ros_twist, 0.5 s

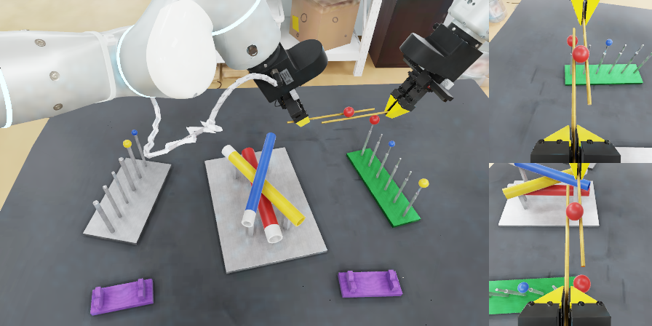R 698 -276 148, -10 48 -87, 98 20 0, 3. L 677 -92 150, 9 -48 -87, -98 -20 1, 4. Camera 183 23 592, 66 -1 -75, -2 -100 -1

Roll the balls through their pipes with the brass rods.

right_twist: {linear: {x: -0.012, y: -0.082, z: -0.001}, angular: {x: 0.00, y: 0.00, z: 0.00}}
right_gripper: {position: 0.000}
left_twist: {linear: {x: -0.012, y: -0.081, z: 0.000}, angular: {x: 0.00, y: 0.00, z: 0.00}}
left_gripper: {position: 0.000}
